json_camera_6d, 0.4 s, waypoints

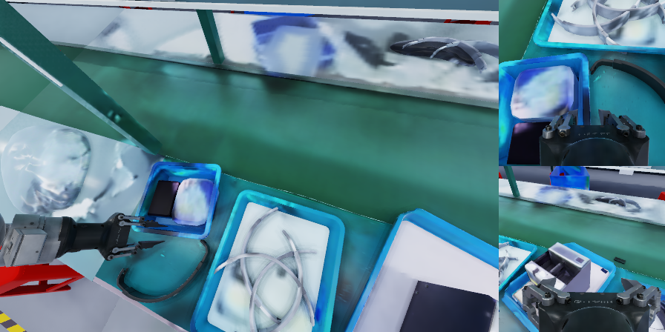R 417 336 40, 7 -49 87, 99 -6 -11, 102. L -220 171 455, 62 25 74, -10 97 -24, 34. Camera 504, -14 -41 -90
{"right": {"position": [0.417, 0.336, 0.040], "rotation": [-0.110, -0.870, -0.480, 0.991, -0.062, -0.114], "gripper": 0.102}, "left": {"position": [-0.220, 0.171, 0.455], "rotation": [0.775, -0.073, -0.627, -0.101, 0.966, -0.237], "gripper": 0.034}}

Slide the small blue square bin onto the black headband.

{"right": {"position": [0.417, 0.336, 0.040], "rotation": [-0.110, -0.870, -0.480, 0.991, -0.062, -0.114], "gripper": 0.102}, "left": {"position": [-0.217, 0.173, 0.471], "rotation": [0.777, -0.080, -0.624, -0.092, 0.967, -0.238], "gripper": 0.000}}
